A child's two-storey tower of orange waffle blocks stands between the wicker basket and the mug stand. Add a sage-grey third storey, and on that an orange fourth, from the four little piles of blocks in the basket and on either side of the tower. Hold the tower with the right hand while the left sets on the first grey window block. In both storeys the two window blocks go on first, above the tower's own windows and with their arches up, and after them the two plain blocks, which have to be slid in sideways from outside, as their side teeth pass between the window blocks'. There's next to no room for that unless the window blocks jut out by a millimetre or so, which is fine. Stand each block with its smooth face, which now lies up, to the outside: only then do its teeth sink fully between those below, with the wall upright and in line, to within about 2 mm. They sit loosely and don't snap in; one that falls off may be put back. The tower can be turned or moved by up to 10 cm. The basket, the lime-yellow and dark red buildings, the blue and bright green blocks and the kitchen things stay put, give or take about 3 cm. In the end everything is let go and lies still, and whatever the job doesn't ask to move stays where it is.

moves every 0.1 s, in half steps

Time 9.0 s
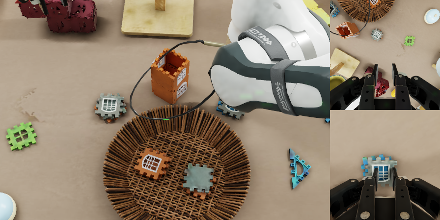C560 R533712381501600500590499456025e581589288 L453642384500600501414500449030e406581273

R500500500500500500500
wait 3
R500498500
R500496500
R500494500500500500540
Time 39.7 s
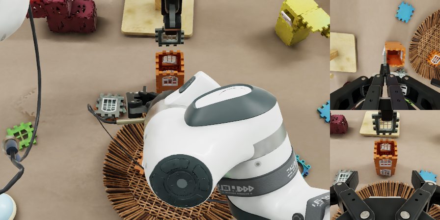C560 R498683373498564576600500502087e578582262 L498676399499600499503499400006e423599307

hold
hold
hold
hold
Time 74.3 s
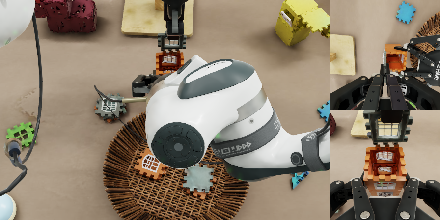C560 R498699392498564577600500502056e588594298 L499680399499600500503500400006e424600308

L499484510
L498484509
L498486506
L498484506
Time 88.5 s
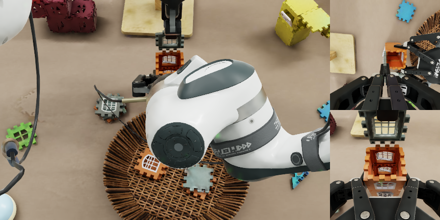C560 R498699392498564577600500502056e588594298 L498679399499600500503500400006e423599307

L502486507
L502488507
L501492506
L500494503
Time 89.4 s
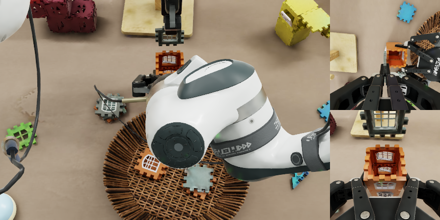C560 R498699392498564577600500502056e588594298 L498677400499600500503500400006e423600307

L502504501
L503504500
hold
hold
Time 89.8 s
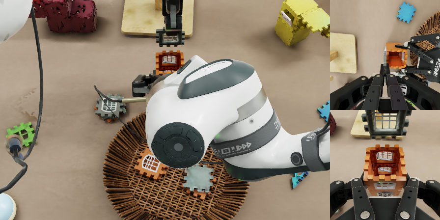C560 R498699392498564577600500502056e588594298 L499677400499600499503499400006e424600308

hold
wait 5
L497502500500504500494
L498502499
L497504497
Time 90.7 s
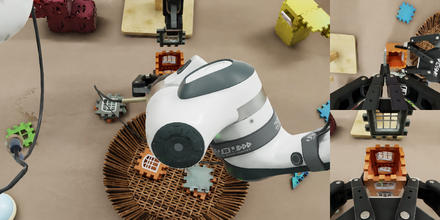C560 R498699392498564577600500502056e588594298 L499677400499600499502499400006e424600308

L497504497
L498506496
L498506496
L497508495
L497508495
L498510493
L498508496
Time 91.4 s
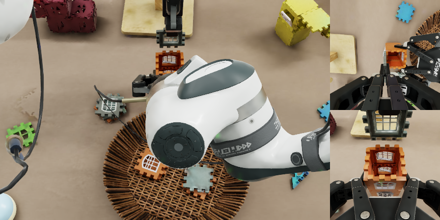C560 R498699392498564577600500502056e588594298 L499678399499600499502499400006e424600308

L498506496
L500504497
L500504497
L500504497
hold
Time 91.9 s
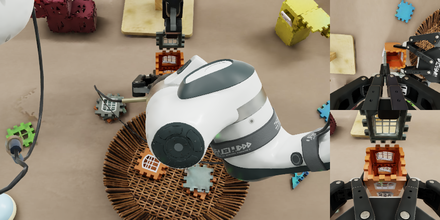C560 R498699392498564577600500502056e588594298 L499679399499600498501498400006e424600308

hold
hold
hold
L497496500
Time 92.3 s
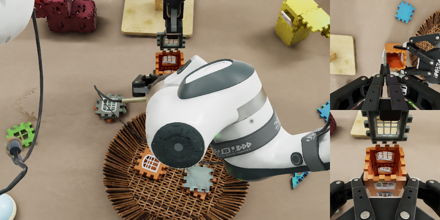C560 R498699392498564577600500502056e588594298 L499679399499600499501499400006e424600308

L497498500
hold
hold
hold
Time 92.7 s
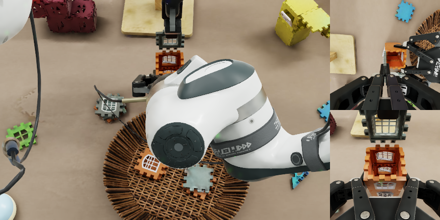C560 R498699392498564577600500502056e588594298 L499679399499600499501499400006e423600307

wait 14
L500502500
hold
L500504500
L501506498
L501506498
L501506498
L501506498
L501504498
hold
hold
hold
hold
hold
L500498500
L502496501
L502492501
L502490501
L500488503
L498486506
L496484507
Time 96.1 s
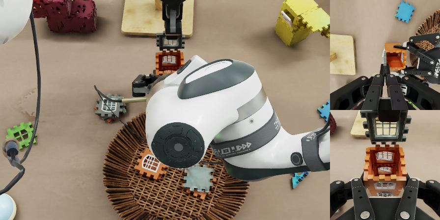C560 R498699392498564577600500502056e588594298 L499679399499600499501499400006e423600307

L496484507
L498486506
L497488503
L499490502
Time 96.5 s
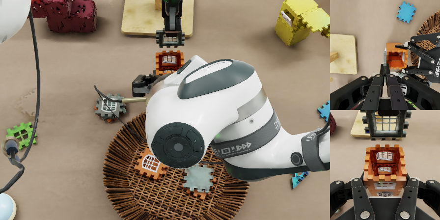C560 R498699392498564577600500502056e588594298 L499678400500600500502500400006e423600308

L497492500
L497492500
L497494500
L497496497
hold
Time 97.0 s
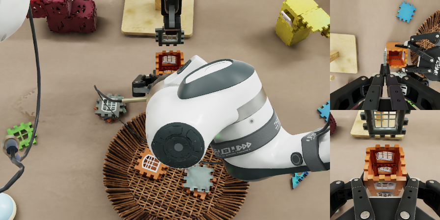C560 R498699392498564577600500502056e588594298 L498677400499600500502500400006e423600308

hold
hold
L503502500
L503502500
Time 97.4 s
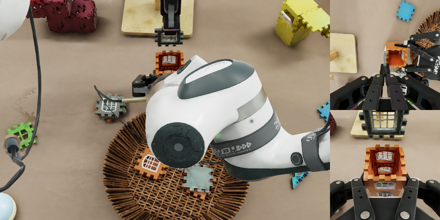C560 R498699392498564577600500502056e588594298 L498677400499600499501499400006e423600308

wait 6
L500502500
L498504499
L498504499
L500504497
L500506497
L498506496
L498506496
L498508496
L499508494
L499508494
L498506496
L498506496
L498504496
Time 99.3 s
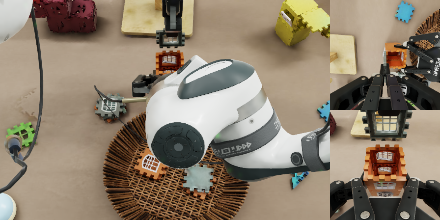C560 R498699392498564577600500502056e588594298 L499678399499600499501499400006e423600308

L497504497
L497502497
hold
hold
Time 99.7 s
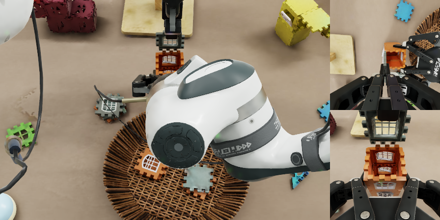C560 R498699392498564577600500502056e588594298 L499679399499600498501498400006e423600308

hold
L497496500
L497496500
L497498500
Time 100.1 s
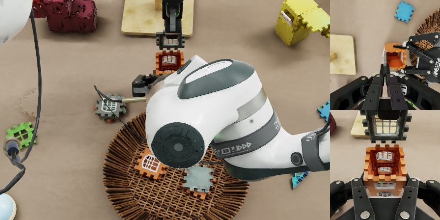C560 R498699392498564577600500502056e588594298 L499678399499600499501499400006e423600308

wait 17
L500502500
L500504500
L500504500
L500506500
L498506499
L498506499
L498506499
L498506499
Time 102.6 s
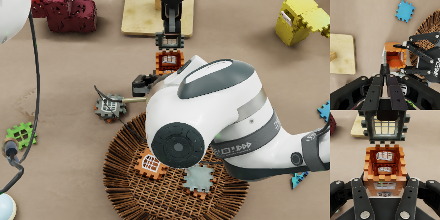C560 R498699392498564577600500502056e588594298 L498679399499600499501499400006e423599307

L498504499
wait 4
L500496500
L500494500
L502492501
L502490501
L500488503
L499486504
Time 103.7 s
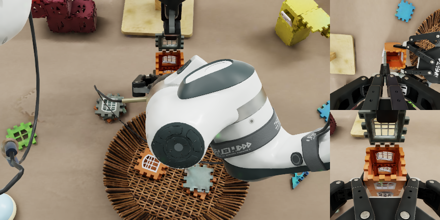C560 R498699392498564577600500502056e588594298 L498679399499600499501499400006e423599307

L499484507
L498484509
L498486506
L497488503
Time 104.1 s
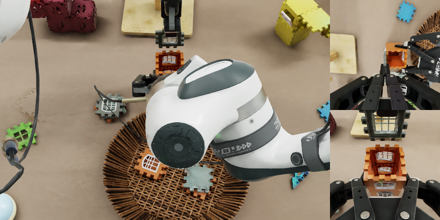C560 R498699392498564577600500502056e588594298 L498678399500600500502500400006e423599307

L497492500
L497492500
L497492500
L497494500
L497496497
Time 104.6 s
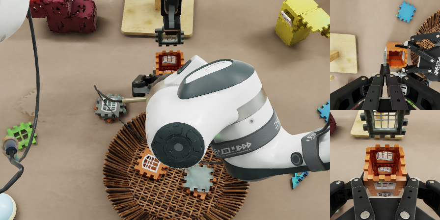C560 R498699392498564577600500502056e588594298 L498677400500600500502500400006e423599307

hold
hold
hold
L502502501
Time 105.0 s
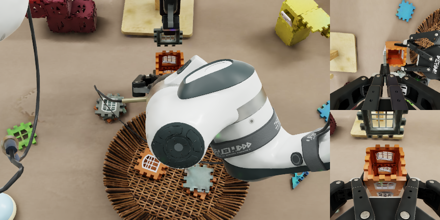C560 R498699392498564577600500502056e588594298 L498677399499600499502499400006e423600307

L503502503
L503502503
L503502503
L504502501
hold
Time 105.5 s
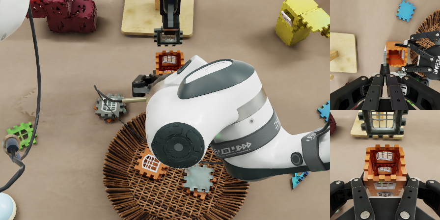C560 R498699392498564577600500502056e588594298 L498677400499600499502499400006e423600308

hold
hold
hold
hold
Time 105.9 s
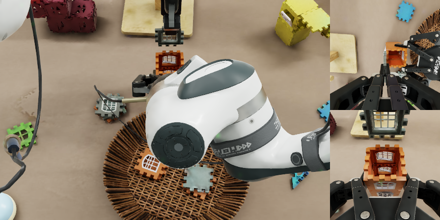C560 R498699392498564577600500502056e588594298 L498677399499600499501499400006e423600308

hold
L498502499
hold
L498504499
L497504497
L498506496
L498506496
L498506496
L497506495
L497506495
L498506493
L498504496
hold
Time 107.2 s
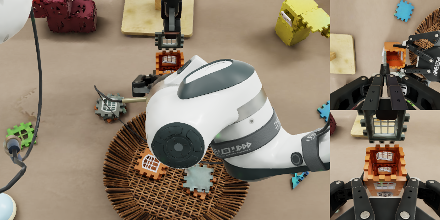C560 R498699392498564577600500502056e588594298 L498679399499600498501498400006e423600308

hold
hold
hold
hold
hold
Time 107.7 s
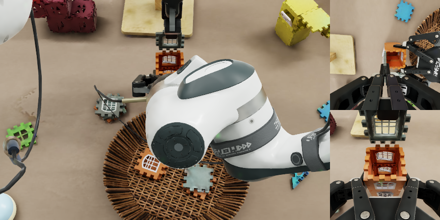C560 R498699392498564577600500502056e588594298 L499679399499600499501499400006e423600308

L497498500
L496498499
hold
hold
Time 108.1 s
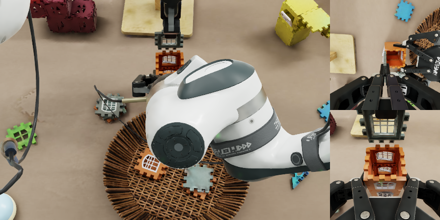C560 R498699392498564577600500502056e588594298 L498678398499600499501499400006e423599307

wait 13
L502502501
L502504501
L503504500
L503506500
L503506500
L503508500
L503506500
L503506500
L502506501
L502506501
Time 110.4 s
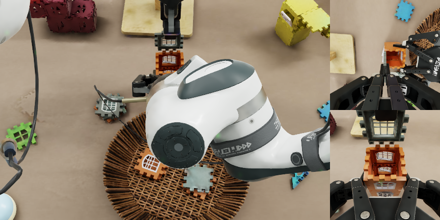C560 R498699392498564577600500502056e588594298 L498679398499600499501499400006e423599307

L502504501
L502504501
hold
hold
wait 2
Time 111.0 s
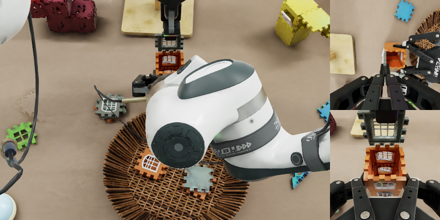C560 R498699392498564577600500502056e588594298 L498679398499600499501499400006e423599307

hold
L502496501
L502494501
L502490501
L500488500
L499486504
L496486505
L495486506
L492486506
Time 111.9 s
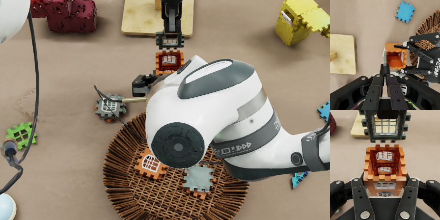C560 R498699392498564577600500502056e588594298 L499678399500600500501500400006e423599307

L493488505
L492490504
L490492502
L492494501
L492494501
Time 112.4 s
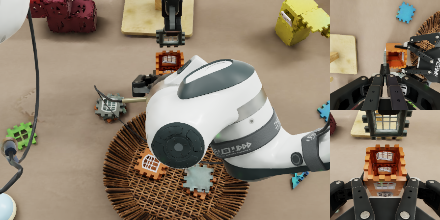C560 R498699392498564577600500502056e588594298 L499677399500600500502500400006e423599307

L492494501
L492496501
L494498501
hold
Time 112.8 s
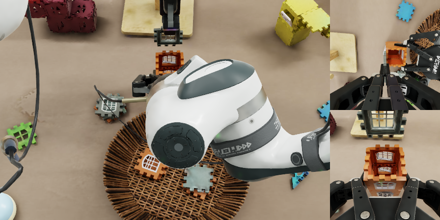C560 R498699392498564577600500502056e588594298 L498677399499600499502499400006e423599307

hold
hold
hold
hold
hold
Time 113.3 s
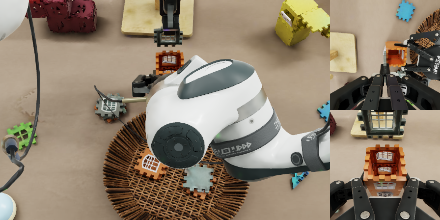C560 R498699392498564577600500502056e588594298 L498677399499600499502499400006e423600308

L500500500
L498502499
L500502497
L500504497
L500504497
L499506494
L499506494
L499508494
L499508494
L501508493
L501508493
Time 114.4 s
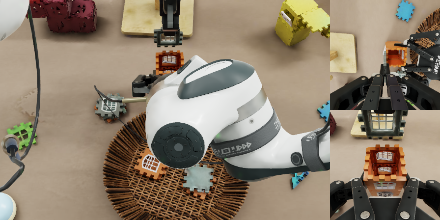C560 R498699392498564577600500502056e588594298 L498677399499600499501499400006e423600308

L501506493
L499506494
L499506494
L499504494
L501502496
hold
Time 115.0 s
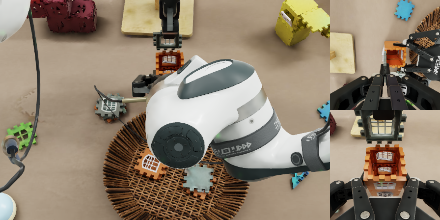C560 R498699392498564577600500502056e588594298 L497679399499600498501498400006e423600308

hold
L500496500
L498496499
L498496499
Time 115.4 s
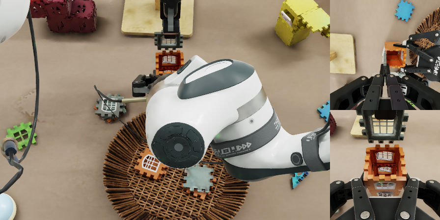C560 R498699392498564577600500502056e588594298 L498678398499600499501499400006e423599307

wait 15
L502502501
L502504501
L500504500
L501506498
L501506498
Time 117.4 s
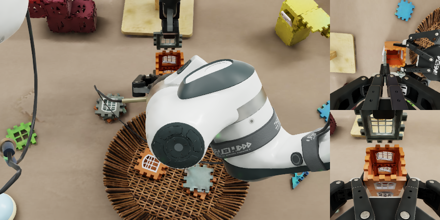C560 R498699392498564577600500502056e588594298 L497678398499600499501499400006e423599307

L501506498
L500506500
L500504500
hold
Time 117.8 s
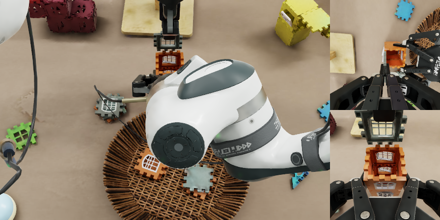C560 R498699392498564577600500502056e588594298 L498679398499600499501499400006e423599307

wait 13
L503500500
hold
L504500501
L506500502
L506500502
L506500502
L506498502
L506498502
L506498502
L504498501
L504498501
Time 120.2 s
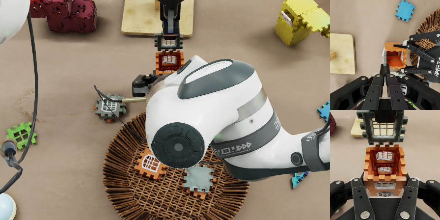C560 R498699392498564577600500502056e588594298 L498679399499600499501499400006e423599307

hold
hold
hold
hold
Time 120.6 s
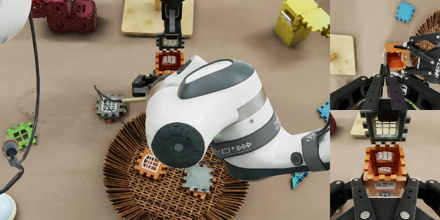C560 R498699392498564577600500502056e588594298 L499679399500600499501499400006e423600307

hold
L496500499
L496500499
L496500499
L496500499
L496500499
L496500499
L496500499
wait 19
L501500498
L501502498
hold
L500504497
L500504497
L500506497
L500506497
L500506497
L500506497
L500506497
L501506498
L501504498
L501504498
L501504498
L501504498
L501504498
L501504498
L501504498
L501504498
L501504498
L501504498
L501504498
L501504498
L503504500
L503504500
L504504498
L504504498
L504504498
L504504498
L504504498
L504504498
L504504498
L504504498
L504504498
L504504498
L504504498
L504504498
L504504498
L506502499
L507502498
L507502498
L507502498
L506502499
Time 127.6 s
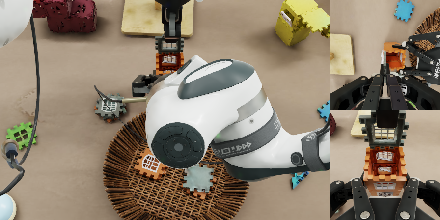C560 R498699392498564577600500502056e588594298 L498681397498600499501499400006e423599307

L505496504
L504492508
L502492507
L502492507
L502492507
L502492507
L503494505
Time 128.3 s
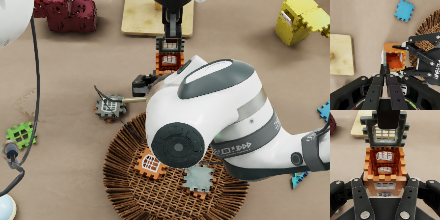C560 R498699392498564577600500502056e588594298 L499680398499600499501499400006e423599307

L503494505
hold
hold
L503504497
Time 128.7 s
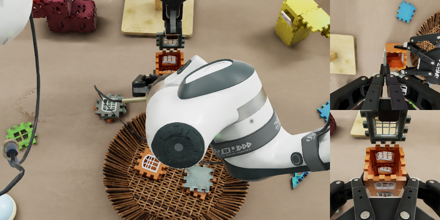C560 R498699392498564577600500502056e588594298 L499679399499600500502500400006e423600307

L501506496
L501506496
L501504496
L501504496
L501504496
L501504496
L500504497
L500504497
L500504497
L500504497
L500504497
L500504497
L500500497
L500498497
L500496500
L500494500
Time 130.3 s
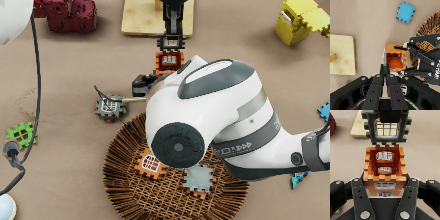C560 R498699392498564577600500502056e588594298 L499680399499600500501500400006e423600307

L499492502
L497490503
L495488506
L494486508
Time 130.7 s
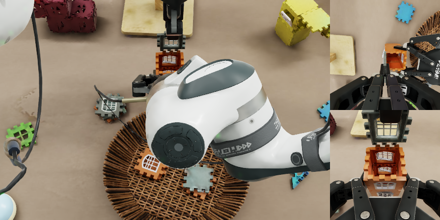C560 R498699392498564577600500502056e588594298 L499680399499600499502499400006e423600308

L495486506
L495486506
L493486505
L493486505
L493488505
